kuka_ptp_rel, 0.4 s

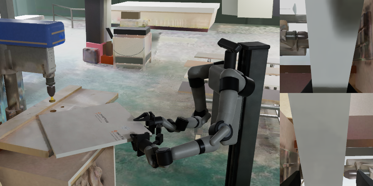R joints 15 6 -47 -121 -115 36 -23, 538 32 13, 100 5 1, -1 -1 100, 50. L joints -26 29 -5 -68 -71 -76 16, 583 148 9, 35 -94 -1, -1 1 -100, 18. Torso joints 480. Base. Camera 887 1459 718, -24 -91 -34, -97 25 0

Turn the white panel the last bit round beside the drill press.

R: PTP_REL {A1 -0.22, A2 0.07, A3 -0.18, A4 0.25, A5 0.00, A6 0.29, A7 -0.09}
R: GRIP(0.0)
L: PTP_REL {A1 -0.04, A2 0.06, A3 0.00, A4 -0.05, A5 0.07, A6 0.00, A7 -0.09}
L: GRIP(0.0)
